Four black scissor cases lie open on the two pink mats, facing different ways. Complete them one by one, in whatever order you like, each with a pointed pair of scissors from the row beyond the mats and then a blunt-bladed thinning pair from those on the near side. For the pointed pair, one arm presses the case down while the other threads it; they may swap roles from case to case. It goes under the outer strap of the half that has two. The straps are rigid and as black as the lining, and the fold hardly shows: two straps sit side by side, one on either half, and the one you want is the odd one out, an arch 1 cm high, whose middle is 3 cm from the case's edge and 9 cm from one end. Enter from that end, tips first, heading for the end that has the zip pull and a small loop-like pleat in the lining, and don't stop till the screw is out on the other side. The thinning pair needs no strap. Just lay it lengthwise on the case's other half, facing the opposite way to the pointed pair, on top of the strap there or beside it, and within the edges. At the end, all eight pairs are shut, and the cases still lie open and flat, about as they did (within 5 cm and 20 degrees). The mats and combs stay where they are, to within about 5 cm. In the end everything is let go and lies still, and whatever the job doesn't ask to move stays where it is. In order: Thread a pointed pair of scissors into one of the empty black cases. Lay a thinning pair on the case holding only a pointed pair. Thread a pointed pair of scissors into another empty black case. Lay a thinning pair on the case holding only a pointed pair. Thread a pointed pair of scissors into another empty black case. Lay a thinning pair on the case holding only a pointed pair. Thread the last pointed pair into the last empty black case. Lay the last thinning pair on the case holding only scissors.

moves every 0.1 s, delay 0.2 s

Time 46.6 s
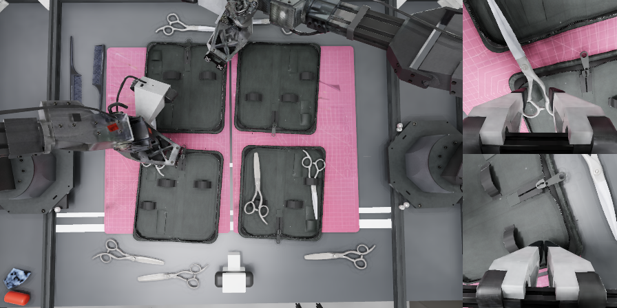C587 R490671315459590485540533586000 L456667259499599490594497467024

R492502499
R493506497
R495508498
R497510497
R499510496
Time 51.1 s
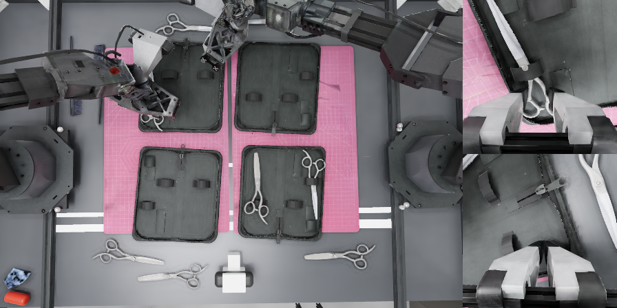C587 R487672316455588487540533586000 L453673286499600497594500467024

R500510494 L506497508
R500509494 L506497506
R500510494 L506497507
R500510494 L504499503501499499490
R500508495 L501501499500500500490
R500509494
R500510494
R500509494
R500509494
R500508495
R500510494
R500510494
R500510494
R500510494 L500500500501500500514
R500510494 L500500500501500500510
R500504494 L500499500500500500507
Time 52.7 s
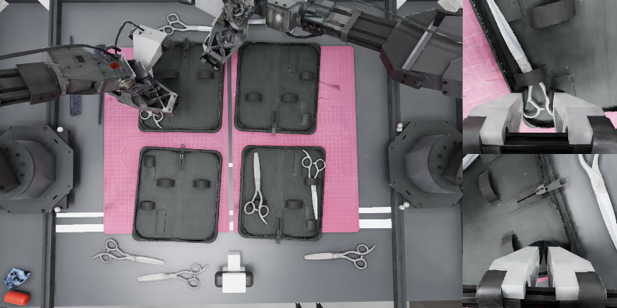C587 R487672316455588487540533586000 L453673288498600496594500467025

R501500494 L500497500
R502491495500498497500 L499491500
R503481496500498497500 L501484500
R513471502501498495536 L500476495500503499500
R519461510503498495536 L499472489501506499500
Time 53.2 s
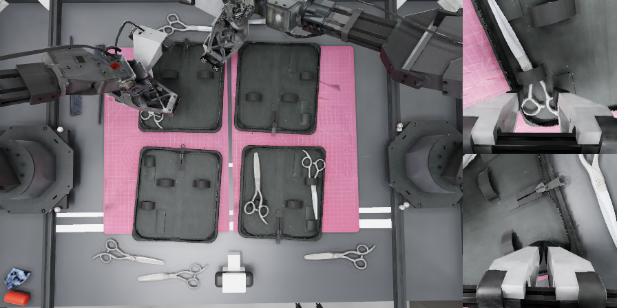C587 R488672316457589486540533586000 L453672288497600496594501467033

R531461522506498492525 L496475474501514499500
R543465533507499490506 L492481460501521499500
R553472541508499488500 L485490444500528500500
R557477541509498487500 L482496435500532501500
R556484537509496486500 L479500428500536501500
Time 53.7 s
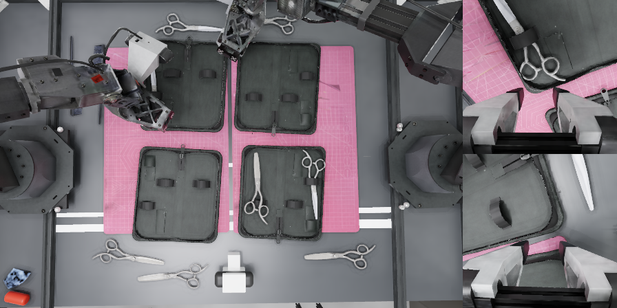C587 R502666321474595486541524588034 L452662278499600498587500450033

R556489536509496486500 L478502425500538501500
R554493538509499488500 L478502424501539501500
R552497538508502490500 L477502424501539501500
R542500535506505494500 L476503425501540501500
R524501520504502497500 L476503425501539501500
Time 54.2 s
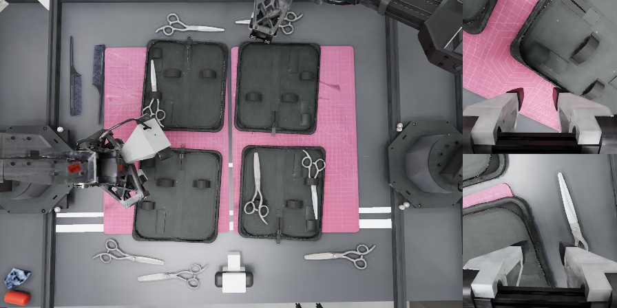C587 R523666332496600495534506594034 L445661246498600499547500412033

R504500505503499499500 L477504428501538501500
R497501499503498500500 L479504430501537501500
R496501499 L485506438500533500500
R495499498 L487508444500529500500
R496498498 L491511458500521499500
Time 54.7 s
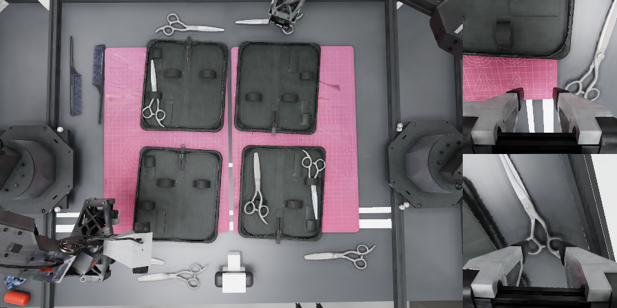C587 R533669340501600498539501592034 L435662214498600501490501401033

R496498497 L493513469500516500500
R495497497 L497513483500509500500
R495497497 L499513493500504500500
R496497498 L501510497
R497497499 L500508499
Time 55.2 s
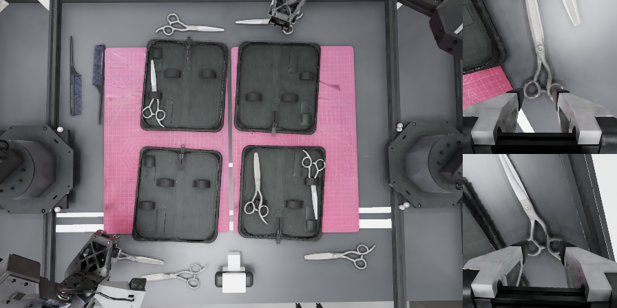C587 R533669340501600499538501592034 L432667200498600501464501407033

R499497500 L498505501
R500497501 L497503501
R500497501 L497503501
R500497501 L497503502
R500497501 L497503502
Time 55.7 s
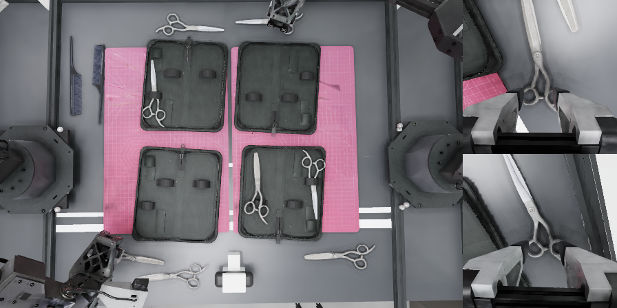C587 R532669339501600499537500593034 L433668199499600500464500407033

R499498500 L498502502
R500498501 L497502501
R500498500 L498501501
hold
hold
hold
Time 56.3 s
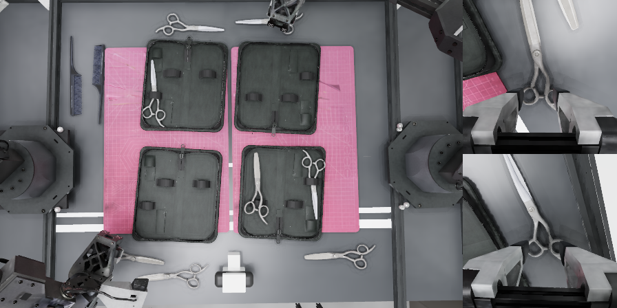C587 R532669339501600500537500593034 L432669199499600501463500407033

hold
R499501500 L500501500
R498501500 L500501499
R496504500 L500505498
R494507500500501500500 L501507496
R495511500 L501509496
R497516499 L500511498
R499518500 L499510499
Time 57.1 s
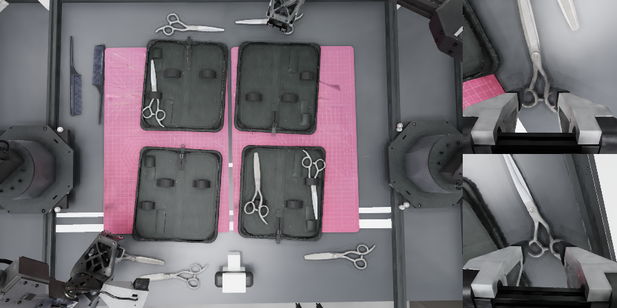C587 R531669339500600500538500593034 L432671198498600501463501407033

R503519498 L497508500
R504516498 L498505499
R503513498 L499502499
R503512499
R503511499
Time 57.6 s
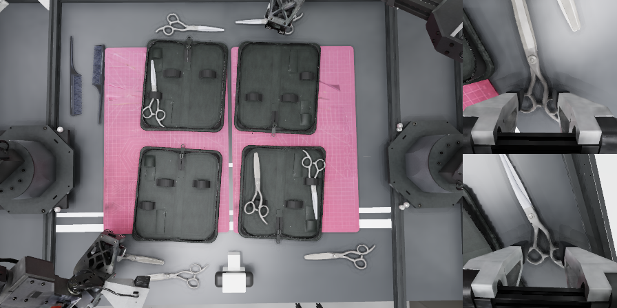C587 R531671340499600501538499593034 L431674198498600501462501407033

R502511499
R502510499
R501507499
R502504500
R501502501
